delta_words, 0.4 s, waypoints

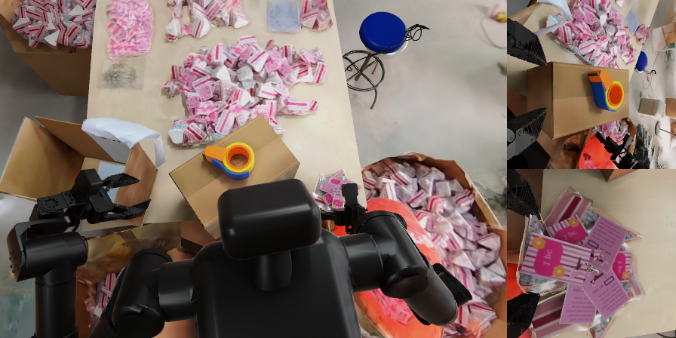R 313 1324 255, -13 93 35, 99 9 11, 95. L -302 892 225, 59 70 40, 57 -1 -82, 64. Camera 1342, 0 95 31, 100 0 0

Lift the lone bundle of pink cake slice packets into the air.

R left 1 down 1 away 2 ccw 1 close 46 L up 1 away 1 tipaway 0 close 1
